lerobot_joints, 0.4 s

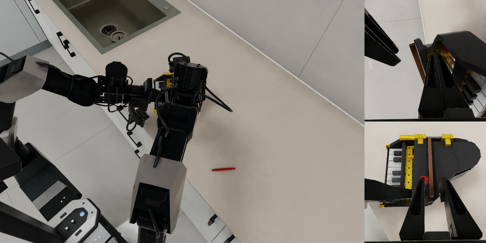R joints 26 119 -114 32 14 -12, 458 -78 168, 59 57 -56, 70 -72 0, 15. L joints -41 122 -81 -27 -2 93, 435 -53 120, 68 -68 -27, -19 19 -96, 0. Camera 96 -385 750, 40 33 -85, 63 -77 -1
{"right_j1.pos": 25.9, "right_j2.pos": 119.2, "right_j3.pos": -114.5, "right_j4.pos": 31.7, "right_j5.pos": 13.6, "right_j6.pos": -11.7, "right_grip.pos": 14, "left_j1.pos": -40.7, "left_j2.pos": 121.7, "left_j3.pos": -81.3, "left_j4.pos": -26.8, "left_j5.pos": -2.0, "left_j6.pos": 93.5, "left_grip.pos": 0}

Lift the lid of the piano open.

{"right_j1.pos": 24.8, "right_j2.pos": 119.7, "right_j3.pos": -115.2, "right_j4.pos": 35.4, "right_j5.pos": 12.3, "right_j6.pos": -7.6, "right_grip.pos": 21, "left_j1.pos": -39.5, "left_j2.pos": 121.4, "left_j3.pos": -82.2, "left_j4.pos": -26.5, "left_j5.pos": -3.2, "left_j6.pos": 93.6, "left_grip.pos": 0}
